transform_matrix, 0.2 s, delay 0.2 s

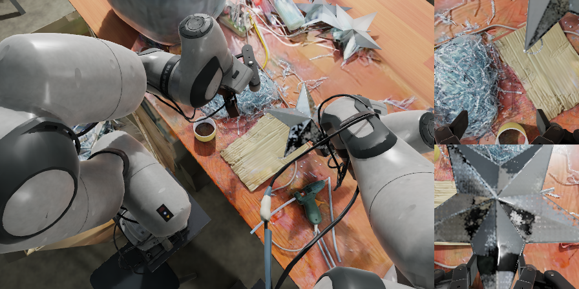R 475 45 154, 3 36 -93, 100 -9 0, 53. L 352 311 185, 24 -14 -96, -53 -85 -1, 89. Camera 35 28 966, 22 25 -94, 75 -66 0
right matrix: 0.090 0.996 0.030 0.475 0.927 -0.095 0.362 0.045 0.363 -0.004 -0.932 0.154; gripper: 0.053
left matrix: 0.811 -0.535 0.237 0.352 -0.516 -0.845 -0.139 0.311 0.274 -0.009 -0.962 0.185; gripper: 0.089

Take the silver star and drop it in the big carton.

right matrix: 0.091 0.995 0.030 0.475 0.928 -0.096 0.360 0.045 0.361 -0.005 -0.932 0.154; gripper: 0.013
left matrix: 0.727 -0.623 0.289 0.373 -0.578 -0.782 -0.233 0.278 0.371 0.002 -0.929 0.201
